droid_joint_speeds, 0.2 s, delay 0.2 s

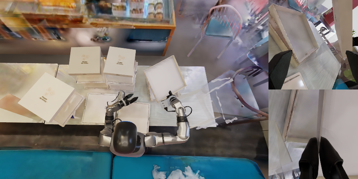R joints -28 -102 13 2 -2 -23 56, 308 -290 213, 51 9 -85, 73 47 49, 2. L joints -33 8 5 -19 -75 63 11, 308 -34 213, 56 -82 -10, -53 -45 72, 75. Camera 16 -30 1150, 35 0 -94, 2 -100 1

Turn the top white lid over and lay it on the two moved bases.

[0.00, 0.00, 0.00, 0.00, 0.00, 0.00, 0.00, 1.00, -0.20, -0.19, 0.00, 0.17, -0.06, -0.04, 0.19, 0.08]
